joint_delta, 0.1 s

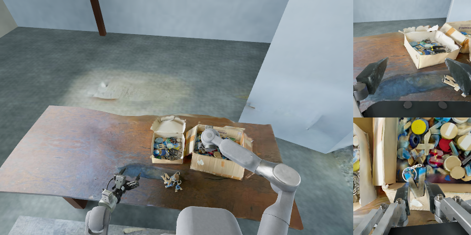R joints -141 -64 111 79 160 -32 71, 634 -63 144, 36 0 -93, 2 -100 1, 26. L joints 96 -60 -72 -135 -41 33 23, 420 338 199, 93 -25 -26, -26 -97 0, 88. Camera -52 79 1188, 67 4 -74, 9 -100 3

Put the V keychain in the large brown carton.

R495508498453476457468474
